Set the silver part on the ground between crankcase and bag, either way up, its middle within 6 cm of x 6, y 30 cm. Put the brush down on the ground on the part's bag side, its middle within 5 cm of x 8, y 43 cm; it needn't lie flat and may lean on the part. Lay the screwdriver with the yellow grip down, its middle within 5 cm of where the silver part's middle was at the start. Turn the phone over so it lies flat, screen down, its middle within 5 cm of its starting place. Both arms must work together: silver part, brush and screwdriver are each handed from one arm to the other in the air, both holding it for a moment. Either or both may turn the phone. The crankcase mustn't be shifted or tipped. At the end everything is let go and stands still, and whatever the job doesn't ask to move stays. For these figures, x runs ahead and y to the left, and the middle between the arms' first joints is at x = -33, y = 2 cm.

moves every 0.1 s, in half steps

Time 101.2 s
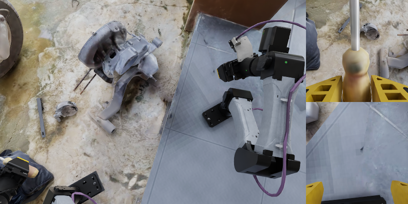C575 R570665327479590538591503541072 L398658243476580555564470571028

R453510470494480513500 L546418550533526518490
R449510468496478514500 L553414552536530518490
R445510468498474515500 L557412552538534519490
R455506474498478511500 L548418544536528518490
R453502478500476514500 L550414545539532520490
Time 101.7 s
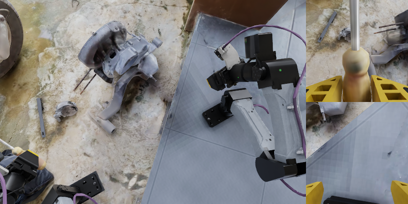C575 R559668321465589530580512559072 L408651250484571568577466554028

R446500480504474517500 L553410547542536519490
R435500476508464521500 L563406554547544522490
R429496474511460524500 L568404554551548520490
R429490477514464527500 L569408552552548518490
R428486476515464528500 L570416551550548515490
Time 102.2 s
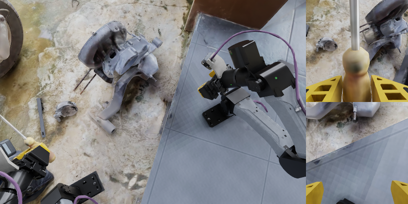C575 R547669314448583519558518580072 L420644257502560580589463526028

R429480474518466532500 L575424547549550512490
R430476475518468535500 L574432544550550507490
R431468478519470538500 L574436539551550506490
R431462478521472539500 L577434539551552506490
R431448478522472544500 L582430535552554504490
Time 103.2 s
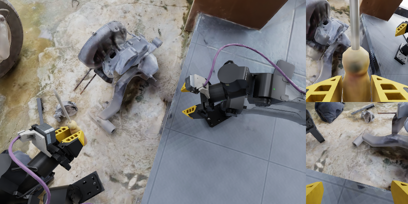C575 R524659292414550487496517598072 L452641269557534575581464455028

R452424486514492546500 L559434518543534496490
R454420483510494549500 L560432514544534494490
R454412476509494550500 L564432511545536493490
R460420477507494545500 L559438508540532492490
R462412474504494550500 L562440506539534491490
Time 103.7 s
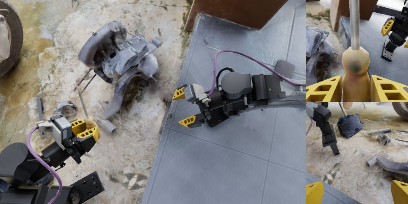C575 R519651284409534477480512597072 L461640272569527567572467439028

R459410475501498550500 L565436505542534489490
R464422478500498545500 L558436501540532489490
R469424481498500541500 L569436503542536489490
R472426492497506538500 L579432502546540486490
R479434496498508534500 L572434498545536485490
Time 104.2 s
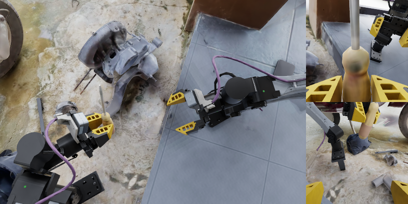C575 R515643277406517470470507595072 L473640274582520554558470424028

R485448502497508527500 L574434494546536484490
R487460513497512520500 L573428493548534480490
R489466517498512515500 L574422492549536481490
R490470515499510513500 L563426490548530480490
R492472514500510512500 L551428487545526481490
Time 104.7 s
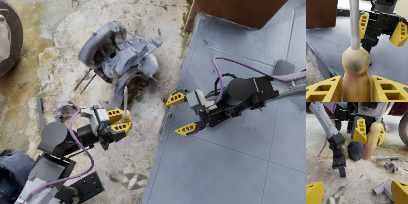C575 R514640277405511470471506595072 L486641276591513540542475413028

R493476512499508509500 L546426484543522480490
R495484508499506506500 L538430484538520481490
R497488505 L531434484535518482490
R499490502 L524438484532516482490
R500496500 L524438484531516484490
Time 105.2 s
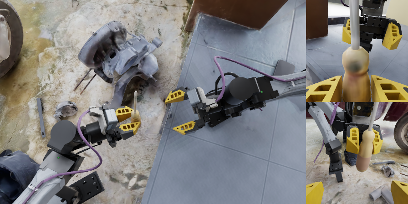C575 R513638278404508474474506596072 L492639277594506534534481408028

L523440482531514484490
L521442482528514485490
L515440483527512486490
L512442484526510485490
L511442483525510487490
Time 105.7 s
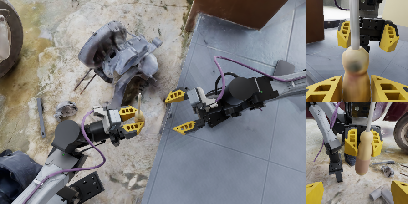C575 R513638278404508474474506596072 L495639277595503531531484406028

L508444484524510489490
L505444484522508488490
L505444484522508488490
L504446486522508488490
L506450487520506491490
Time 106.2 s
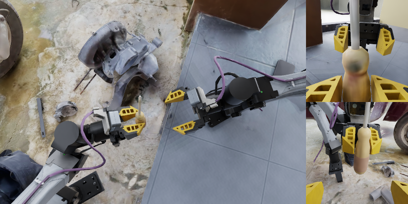C575 R513638278404508474474506596072 L496637276596499529528487405028

L504458490517504492490
L501466494511502493490
L499470497510500495490
L498476499507500497490
L499484502
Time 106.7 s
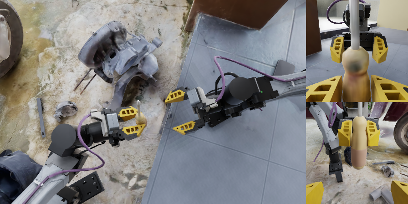C575 R513638278404508474474506596072 L496632274596495527526492404028

L499494502
L499504502
L499508502
L499508502
L499508502
L499508502
L499508502
L499508502
L499508502
L499508502
R476496497 L499506502
R452492494 L499506502
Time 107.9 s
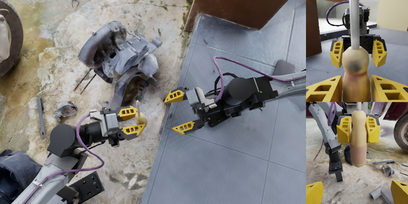C575 R512639278404510474474506596072 L496631274596494526526492404028

R429490486 L499506502
R425478484499500509500 L500504500
R434460485497498517500
R446448488495498523500
R457442490496498526500
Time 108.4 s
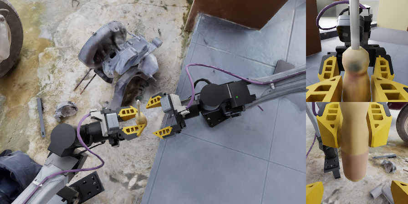C575 R498643275405518474475506597072 L496632274596495527526492404028

R469448493495500523500
R475460494497500520500
R480470494497500517500
R482474496498500515500
R484476495498500515500
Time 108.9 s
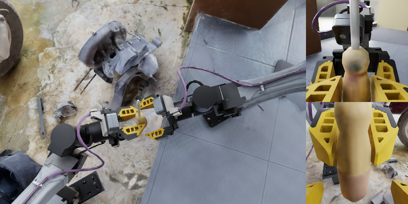C575 R493643274405515474475506597072 L496632274596495527526492404028

R484478495499500513500
R484480495499500513500
R488480497497500512500
R492478497497498512500
R497474498497498512500
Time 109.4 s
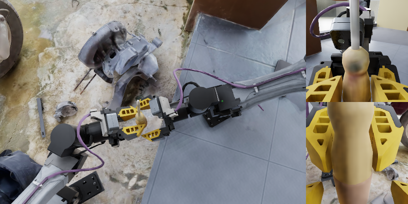C575 R491643274404513474475506597072 L496631274596495527526492404028

R498476499498500511500
R499480497499500509500
R498480499499500509460
R500484500499500509460
R500488500499500506460
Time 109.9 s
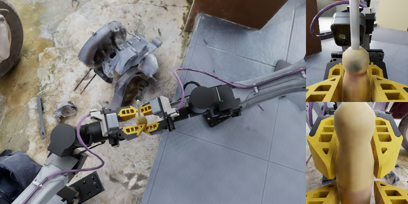C575 R491641273404510473474506596031 L496631274596495527526492404028

R500492500500500504466
R499496502501502503472
R499496502501502503472
R501496503501502503472
R500496504
R500496504
R501496503
R499496502
R501496503
R500496504
R500496504
R501496503
R499496502
hold
R501496503
R499496502
hold
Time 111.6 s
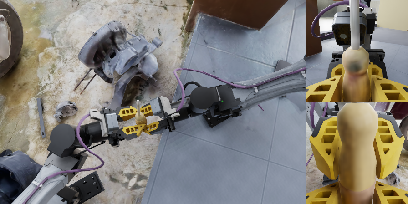C575 R491641273404510473474506596029 L496631274596495527526492404028

L500502500500500500540
L500502500500500500540
L500502500500500500538
R503514495501494494490 L499502502500500500508
R503522492502494489490
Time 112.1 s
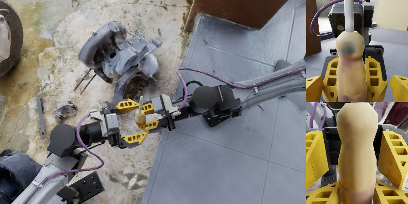C575 R490638274403505476476506597029 L496631274596495526526492404072

R504522490502494489490
R504522493502494489490
R504522493502494489490
R527518503502496489490 L482504496500498500521
R548510514501498491490 L461504490500498500521
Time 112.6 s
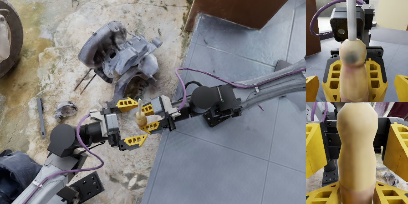C575 R492639274404508474474506596029 L495632274596495526526492404087

R570510532497502482490 L461502490500498500511
R577524543496504469490 L471494489
R571550545494504456490 L487498490
R566564546492508448490 L492506495
R566556549490512449490 L494506499
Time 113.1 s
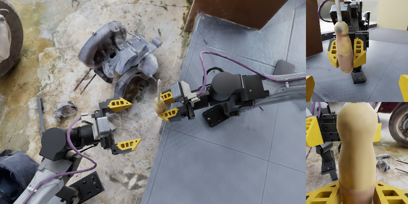C575 R505639284404519479481510598029 L491632273596494526526494404092

R560542540490512456490 L494502499
R562542544487518457490 L496502500
R566540546486520458490 L496502500
R557536540487520464490 L496502500
R559536542487524464490 L497504501
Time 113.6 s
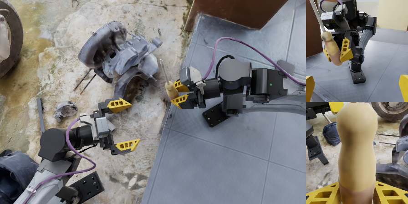C575 R516645295408539493499516599029 L491631272596494527526493404092

R564534540487526464490 L499504502
R550524529489520472490 L499506502
R553522533491522473490 L499504502
R555526532490524470490
R564528545490532468490
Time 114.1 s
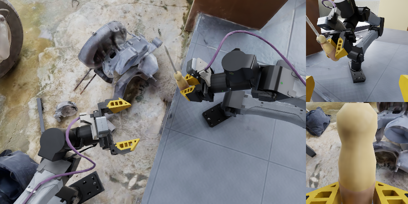C575 R525650304417555507521520596029 L490632273596495527527492404092

R567530547491534466490
R567534544490532463490
R564536538488530462490
R563536535485528460490
R561536534484528462490
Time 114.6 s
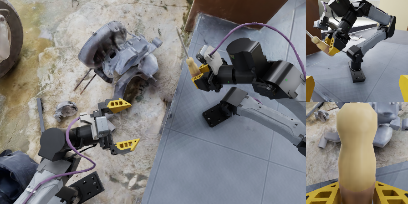C575 R537655316434571525551517584029 L490632273596495527526492404092

R565534536484530462490
R566534534484530462490
R571534537482530461490
R575536542480532460490
R578536544479532461490
